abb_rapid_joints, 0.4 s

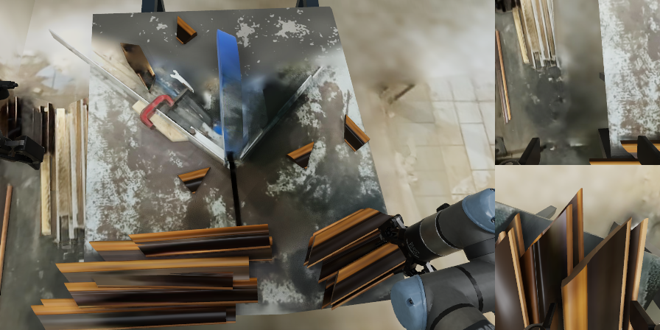R joints -81 -73 -148 -52 102 76, 268 -321 64, -8 19 -98, -92 -38 0, 68. L joints -56 -90 -106 -74 90 37, 472 438 233, 1 0 -100, -6 -100 0, 88. Camera 171 52 939, 36 -8 -93, -8 -100 5
T_ROB_R: MoveAbsJ [-81.4,-72.9,-147.7,-52.2,101.5,75.7], vmax, fine, tool0;
T_ROB_R: g_MoveTo 67.8;
T_ROB_L: MoveAbsJ [-56.1,-90.2,-105.6,-74.1,90.1,36.8], vmax, fine, tool0;
T_ROB_L: g_MoveTo 87.6;

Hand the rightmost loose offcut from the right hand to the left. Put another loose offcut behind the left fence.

T_ROB_R: MoveAbsJ [-82.7,-73.6,-139.8,-60.8,100.4,67.3], vmax, fine, tool0;
T_ROB_R: g_MoveTo 75.9;
T_ROB_L: MoveAbsJ [-60.4,-88.3,-111.9,-67.7,88.0,44.2], vmax, fine, tool0;
T_ROB_L: g_MoveTo 76.2;
